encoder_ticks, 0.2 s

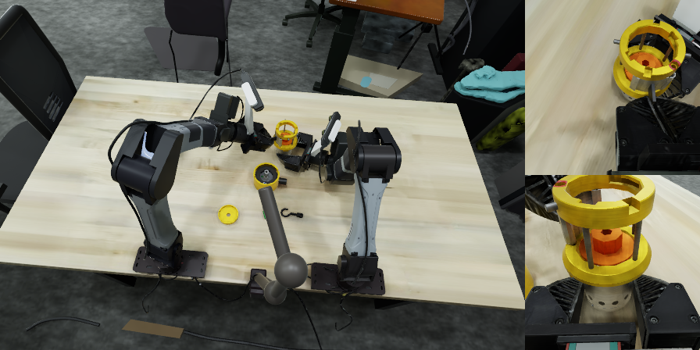R joints 4 132 50 59 -64 -21, 421 -48 25, 34 92 -17, 94 -35 0, 56. L joints -18 102 60 -3 37 33, 397 -1 99, 34 -75 -57, -92 -40 -1, 3. Camera -170 -8 846, 50 3 -87, 9 -100 2
2091,3555,2616,2724,1323,1809,56,1841,3214,2726,2013,2474,2428,3

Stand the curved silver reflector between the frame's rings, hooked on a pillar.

2091,3556,2618,2723,1320,1808,15,1827,3202,2713,2031,2435,2384,0
